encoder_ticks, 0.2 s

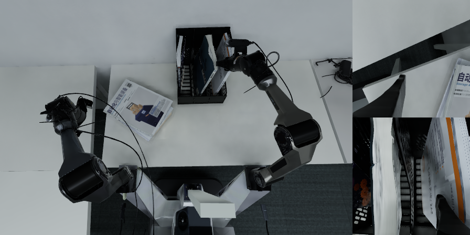R joints 19 104 -91 -8 47 21, 467 -169 226, 56 9 -82, 1 -99 -10, 16. L joints 33 81 -60 3 58 -42, 243 457 177, 17 21 -96, 95 -31 10, 101. Camera -18 56 901, 34 1 -94, -2 -100 -2
2263,3226,1015,1962,2580,2290,16,2422,2967,1369,2084,2712,1573,101

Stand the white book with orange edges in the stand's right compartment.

2260,3226,1019,1963,2578,2286,29,2422,2967,1369,2084,2712,1573,101
